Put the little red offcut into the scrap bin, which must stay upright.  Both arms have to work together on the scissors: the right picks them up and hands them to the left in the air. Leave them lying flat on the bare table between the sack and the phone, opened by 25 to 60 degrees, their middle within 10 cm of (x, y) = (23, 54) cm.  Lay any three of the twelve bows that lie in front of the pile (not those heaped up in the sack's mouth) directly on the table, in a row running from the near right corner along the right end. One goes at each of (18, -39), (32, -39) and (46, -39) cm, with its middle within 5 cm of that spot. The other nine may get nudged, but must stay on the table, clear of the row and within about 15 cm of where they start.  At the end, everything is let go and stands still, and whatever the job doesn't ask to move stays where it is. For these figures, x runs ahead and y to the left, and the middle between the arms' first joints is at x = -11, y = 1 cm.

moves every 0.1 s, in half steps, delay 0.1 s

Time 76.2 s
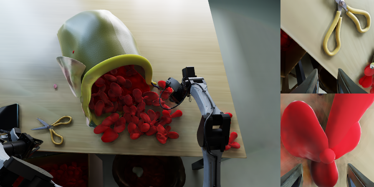C562 R551726367472593522562501578057 L388706295527590534554457572027

hold
R501500502500500500495
R499498503500500500495
R499498503503500501492
R499494506503500501492
R501494504503500501492
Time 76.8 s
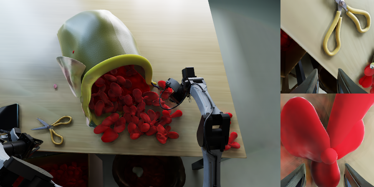C562 R551727367472594521562501578046 L388706295527590534554457572027

R501492504503500501492
R501494504503500501492
R501492504503500501492
R499494503503500501492
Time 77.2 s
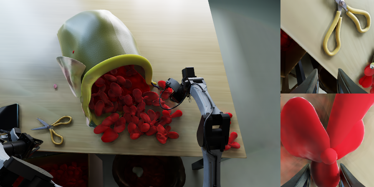C562 R551727367472594521562501578034 L388706295527590534554457572027

R499494503503500501492
R499494503502500499492
R500494500500500500492
R500496500500500500492
